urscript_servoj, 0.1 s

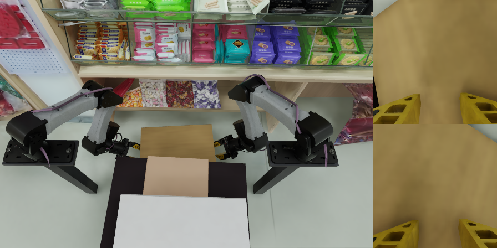R joints 31 201 66 75 -39 100, 149 -190 147, 1 74 -68, -85 -35 -40, 36. L joints -33 206 73 77 46 -112, 133 171 141, -7 -81 -58, 91 -29 29, 36. Camera -276 -25 1260, 45 -2 -89, 0 -100 2
servoj([0.5345, 3.5104, 1.1541, 1.3077, -0.6771, 1.7421]) # right
rq_move(158) # right
servoj([-0.5770, 3.5995, 1.2689, 1.3435, 0.7944, -1.9501]) # left
rq_move(157) # left

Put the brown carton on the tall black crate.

servoj([0.5224, 3.4985, 1.1887, 1.4102, -0.8548, 1.7852]) # right
rq_move(155) # right
servoj([-0.5532, 3.5605, 1.2529, 1.4189, 0.8811, -1.9101]) # left
rq_move(156) # left
